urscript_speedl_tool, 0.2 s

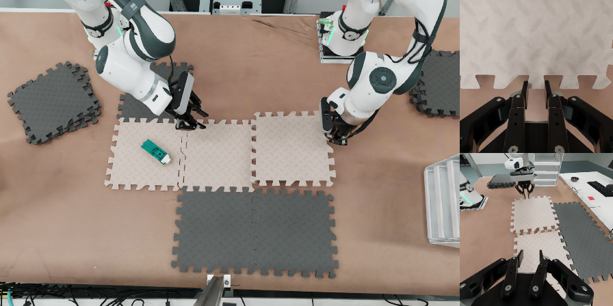R -97 828 397, 64 76 -11, -18 0 -98, 42. L 371 951 387, -3 100 -4, 3 4 100, 25. Camera 1041, -1 95 32, 100 1 0

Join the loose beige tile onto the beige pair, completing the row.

speedl(in_tool([0.000, 0.000, 0.000, 0.00, 0.00, 0.00]), a=5) # right
rq_move(132) # right
speedl(in_tool([-0.001, 0.000, -0.002, 0.00, 0.00, 0.00]), a=5) # left
rq_move(255) # left
